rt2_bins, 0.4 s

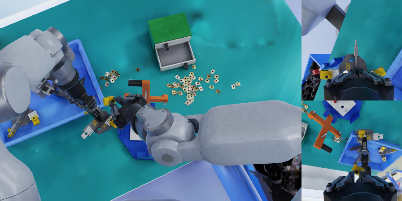R 396 96 316, 48 47 -74, -70 72 1, 12. L 395 155 127, -42 -38 -82, 48 68 -56, 4. Camera 115 3 1254, 29 0 -96, -2 -100 0

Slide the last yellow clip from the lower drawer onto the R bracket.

0 108 152 98 127 101 158 255 128 128 128 128 128 128 255
